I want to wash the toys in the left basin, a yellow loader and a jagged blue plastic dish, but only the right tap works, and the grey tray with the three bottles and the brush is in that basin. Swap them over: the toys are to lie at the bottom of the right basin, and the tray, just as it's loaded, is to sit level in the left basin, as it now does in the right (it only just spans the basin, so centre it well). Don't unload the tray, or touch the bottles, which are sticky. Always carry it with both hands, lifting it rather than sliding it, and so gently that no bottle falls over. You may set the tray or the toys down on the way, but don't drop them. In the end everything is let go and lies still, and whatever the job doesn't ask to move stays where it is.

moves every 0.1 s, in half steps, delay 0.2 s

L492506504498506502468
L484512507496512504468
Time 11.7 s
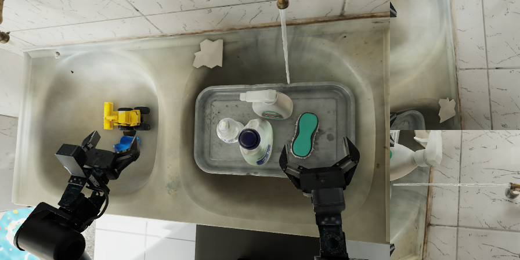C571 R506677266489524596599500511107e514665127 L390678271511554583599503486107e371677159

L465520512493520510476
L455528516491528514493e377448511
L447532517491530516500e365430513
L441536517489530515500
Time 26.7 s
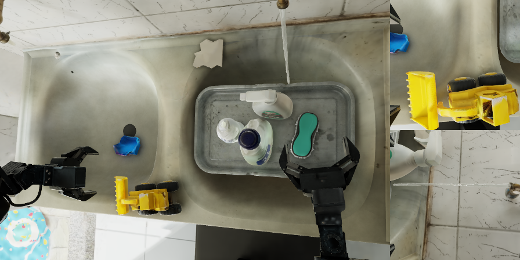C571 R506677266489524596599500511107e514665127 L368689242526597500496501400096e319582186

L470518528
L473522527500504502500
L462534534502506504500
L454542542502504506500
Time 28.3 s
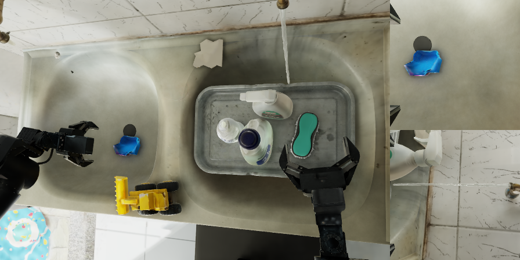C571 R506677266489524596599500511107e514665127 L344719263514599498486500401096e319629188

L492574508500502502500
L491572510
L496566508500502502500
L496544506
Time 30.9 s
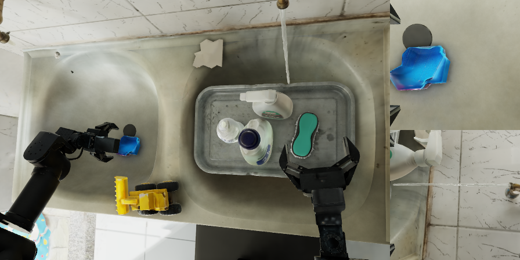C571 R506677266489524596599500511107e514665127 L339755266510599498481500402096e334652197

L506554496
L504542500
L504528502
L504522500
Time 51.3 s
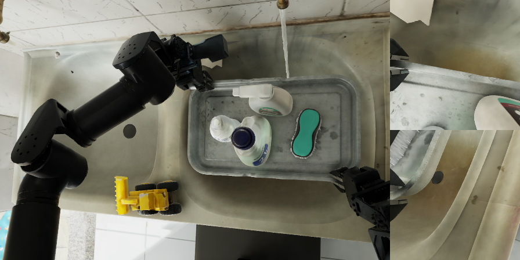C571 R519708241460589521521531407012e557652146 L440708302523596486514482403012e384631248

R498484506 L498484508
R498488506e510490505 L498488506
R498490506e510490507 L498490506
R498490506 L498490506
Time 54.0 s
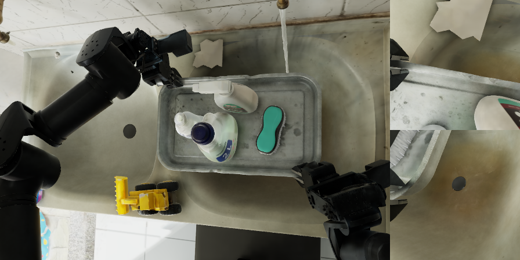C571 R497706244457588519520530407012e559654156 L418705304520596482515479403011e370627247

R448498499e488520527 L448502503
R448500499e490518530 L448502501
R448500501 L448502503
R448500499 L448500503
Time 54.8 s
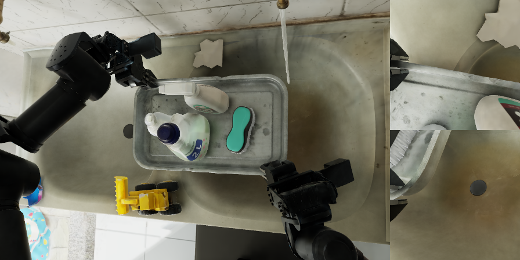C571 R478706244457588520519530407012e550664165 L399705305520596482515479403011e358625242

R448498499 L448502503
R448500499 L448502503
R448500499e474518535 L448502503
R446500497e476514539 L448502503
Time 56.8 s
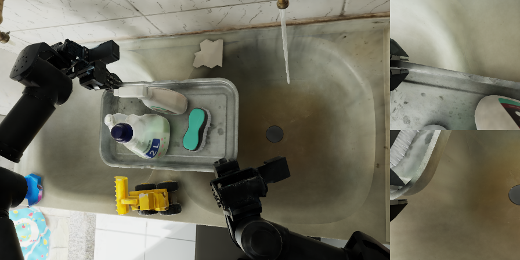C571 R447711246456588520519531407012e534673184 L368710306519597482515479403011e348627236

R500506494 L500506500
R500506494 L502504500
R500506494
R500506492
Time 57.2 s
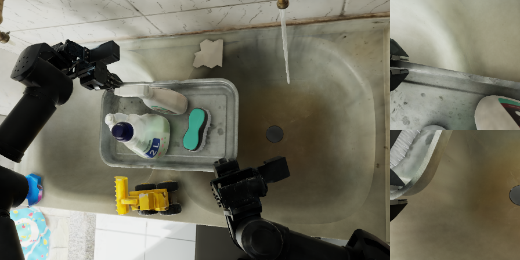C571 R447711246456588520519531407011e535673186 L368711306519597482515479403011e349628237

R500506494
R500504494
R500504494
R500504494
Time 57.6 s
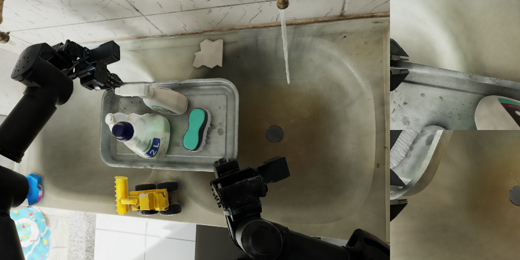C571 R447711246456588520519531407011e535672186 L368711306519597482515479403011e349628237

R500504494
R500502494
R500502496
R500502496
R500502496
R500502496
R500502496
R500502496
R500502496
R500502496
R500502496
R500502496498500500523 L500500500500500500522
R500502496498500500523 L500500500500500500522
R500502500500500500519 L500500498500500500519
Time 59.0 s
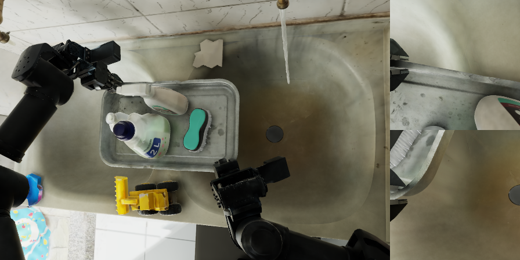C571 R447712246457588520520531407013e535672186 L368711306519597483515480403013e349628237

R500494508502500502505 L500504494498500500506
R500494508 L502504494
R500496506 L502504494
R498496504 L502504496
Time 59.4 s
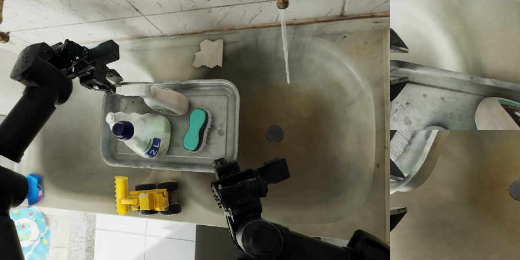C571 R447712244456588518520529406033e536672185 L368710307519597483516480403032e349628236

hold
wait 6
R504492498 L500488500
R510482495 L500476500
R525458491 L500448500500498500500
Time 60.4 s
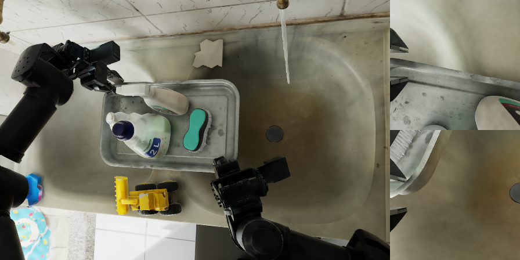C571 R447712245456588518520530407033e536672186 L368711306519597483515480403032e348627236

R535440490502500498500 L498428500500496500500
R536444504510488497500 L495436490502482500500
R533460516516476497500e563454525 L491454477504470500500
R533478528520472495500e567448528 L488476465504466500500
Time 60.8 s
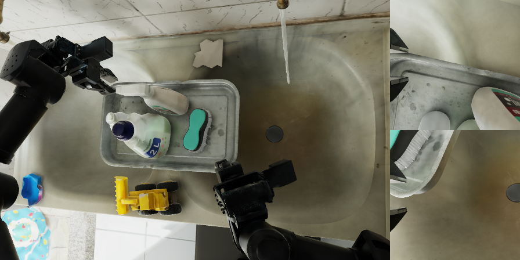C571 R452701243455588518524531408033e541669187 L368700305520597483522479405032e343623234

R530488534522470493500 L488488465502464500500
R526496533520470493500 L488496463500462500500
R526500535520470495500 L488496463502462500500
R526500537520470495500 L488496463502464500500
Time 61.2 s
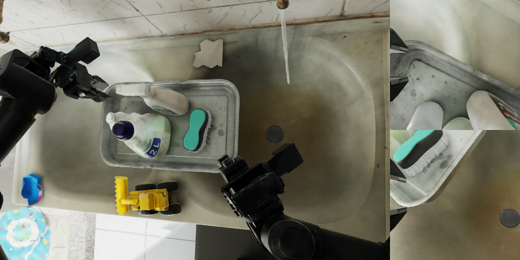C571 R455698247453586520542541419033e551661191 L365697299523597490544481412032e337621228

R528502538520470493500 L488496463502464500500
R524500535520470493500 L488496465502462500500
R524500535520470495500 L488496465502462500500
R524500535520470495500 L488496465500462500500
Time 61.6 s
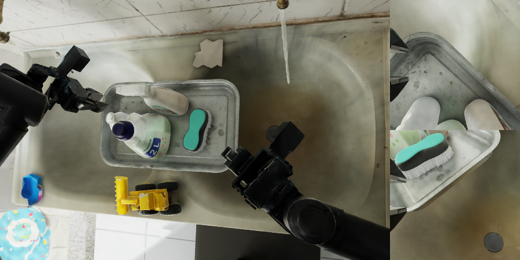C571 R459698253450584520562551441033e558653194 L362697290523597499569482430032e332624221

R526500537520470493500 L486498463500462500500
R522500535520470495500 L486498463502462498500
R522500535520470495500 L486498463502462498500
R524500535520470495500 L476496467502458500500
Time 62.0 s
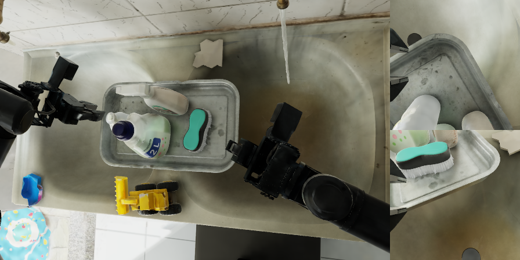C571 R462697259447582520575557465033e560648198 L360697283523597505585483450032e329628215

R522498535520472495500 L476496467500458500500
R517500525512484497500e497496512 L481498475500472500500e476482465
R511500517508490496500e496500508 L483502479500476500500e474466467
R507502512506490498500 L483500477500478504500
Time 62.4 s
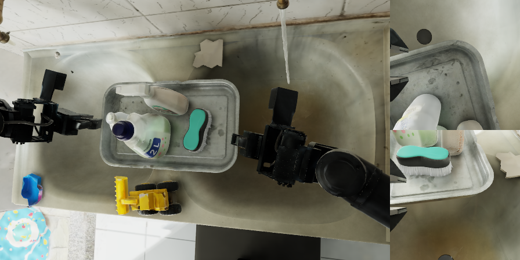C571 R465697264445581520580558486033e561645202 L358696278521597511594483469032e325628209

R507502512506490498500 L485502479500480502500
R507500512506492498500 L491504481500486502500
R502500506504494498500 L495502488500492502500
R502502504 L497502490500492500500
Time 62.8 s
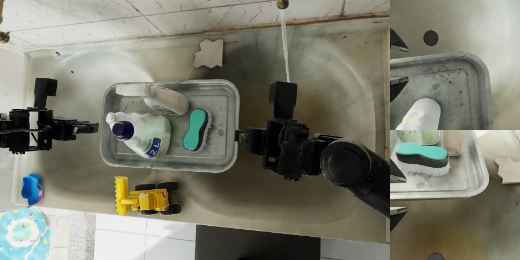C571 R466697266445581520582557495033e560644203 L356696274519597515597484484032e321623203

L494500492500490500500
L493500488500488502500
L495500488500488500500
L495502490500492500500
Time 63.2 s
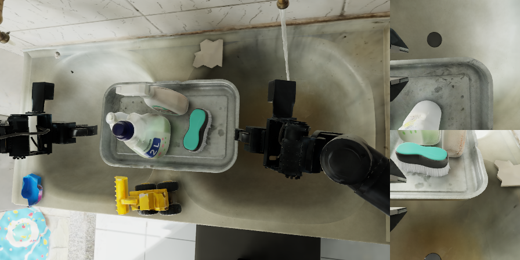C571 R467697267445581520582557497033e560644204 L355696272517597516598484491032e319621199

L496502494
hold
hold
hold
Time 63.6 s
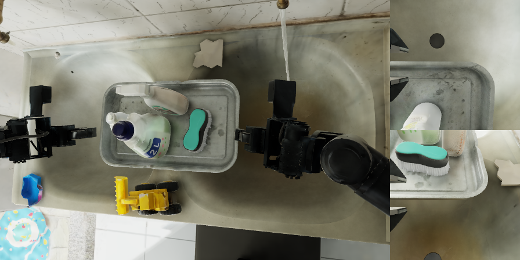C571 R467697267445581520582557497033e560644204 L354696271516597517599484495032e318619197

hold
R494506502 L502508502
R490514503 L504518504
R478526505 L508536506
R476532507 L506542508
R476530505 L508540504
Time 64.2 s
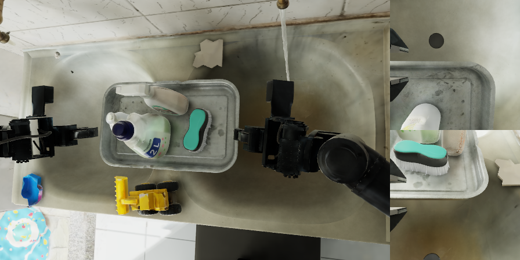C571 R465699268445581520582557497033e559645205 L354698271516597517599485495032e319620197

R482526505 L506532504
R484522503 L506526504
R486518501 L504522504
R490514501 L504518502
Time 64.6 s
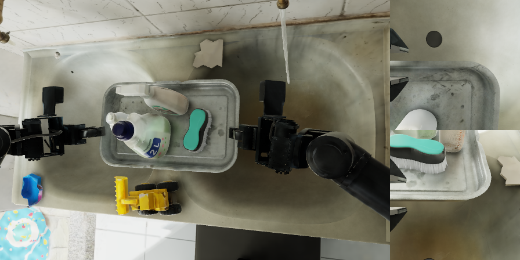C571 R461704269445581520582557497033e555648207 L356705272516597517599484495032e320624199

R492512502 L502514502
R496508502 L502508502
R496508502 L502508502
R494510502 L502512502
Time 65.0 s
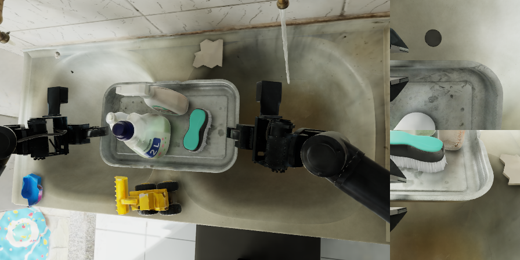C571 R459707270445581520582557497033e553650208 L356708273516597517599484495032e321626200

R492512502 L502514502
R494508502 L502512502
R498504500498502502467 L502506502500500500467
R498502500498502502467 L500502502500500500467
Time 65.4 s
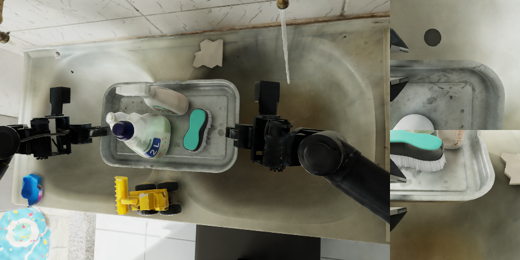C571 R458709270445581520582557497033e552651208 L356710273516597517599484495032e321627200

R500502500500502500479 L500500502500500500479
R496498500500500500491 L502500500500500498490
R498498498500500500491 L502500500500500498490
R498498498500500500491 L502500500500500500490
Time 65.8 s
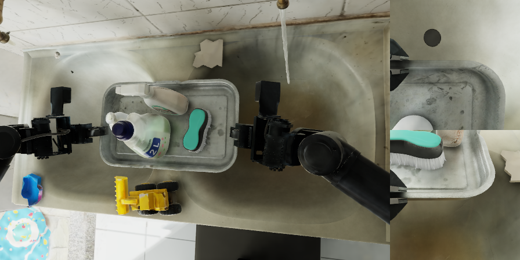C571 R458709270445581520582557496010e552651208 L356711273516597517599484496011e321627200

hold
hold
hold
hold
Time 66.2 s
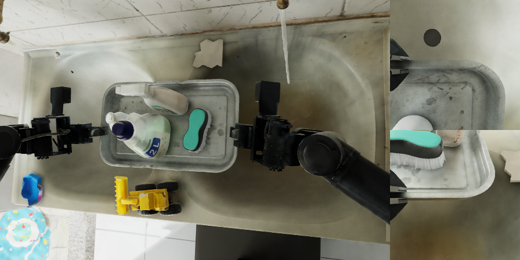C571 R458709270445581520582556496010e552651208 L356711273516597517599484496011e321627200

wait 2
R498496500 L500496500
R496492500 L500492500
R494480500 L498482500
R490470501 L494470502
R482464507 L484466507
R473464511 L477464509
R457474510 L462474508
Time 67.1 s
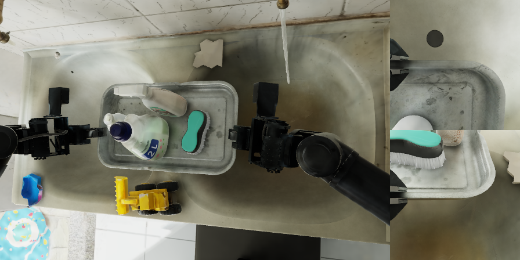C571 R457707269446582519583556495010e551651209 L355708272516597516599484495011e321625200

R447482509 L452484507
R444488507 L448490505
R446488507 L450492503
R444488507 L448490503
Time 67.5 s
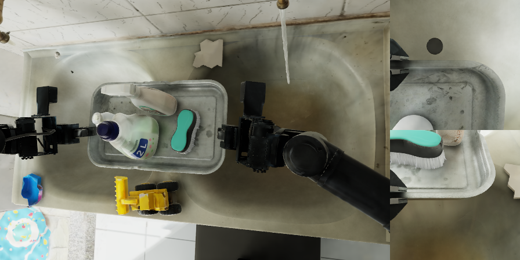C571 R450705269446582519583556495010e548653211 L348706273516597516599484495011e320623199

R444490507 L448490505
R443490509 L448490505
R443490509 L448492505
R444490507e453520511 L448490505
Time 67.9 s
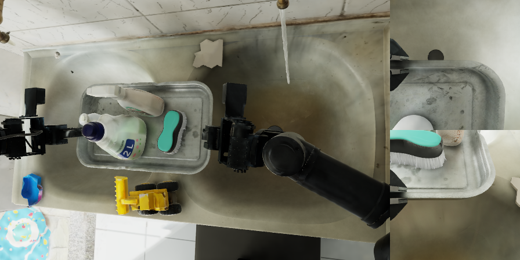C571 R440705269446582519583556495010e541656214 L338706272516597516599484495011e319621198

R444490507e453520509 L448490503
R444490505 L448492501
R444490505 L448492501
R444490507 L448492503
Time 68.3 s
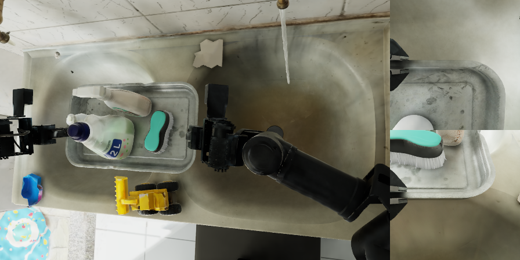C571 R430704269446582519583556496010e532660216 L328706273516597516599484495011e318619198

R443490509 L448490505
R446490507 L448492503
R446490507502498504491 L450492503
R446490507 L450492503
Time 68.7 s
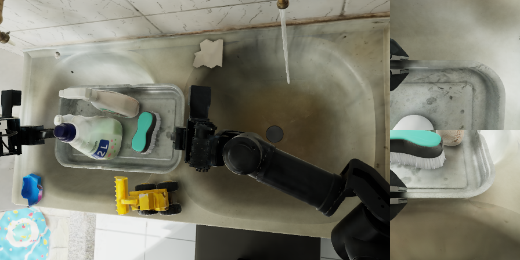C571 R420705269446582519583556496010e524662218 L318705272516597516599484495011e318619198

R446488507 L448492505
R444488507 L448494505
R444490507 L448494505
R444490505 L448492507
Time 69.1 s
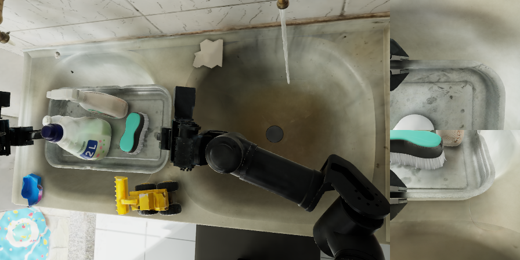C571 R411705269445581518582557496010e516662221 L308705272517597516599484495011e319619199

R444488505 L448492505
R444490505 L448496505
R448494505 L452498505
R466494506e479482521 L468496506
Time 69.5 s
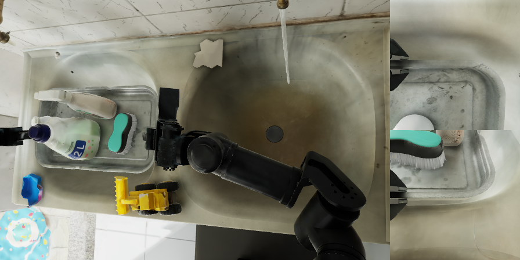C571 R401705269445581518582557496010e508662223 L298706272516597516599484495011e319620200

R478502507e491482520 L482504505
R485508509 L488512507
R486512505 L490516505
R488508503 L492512504
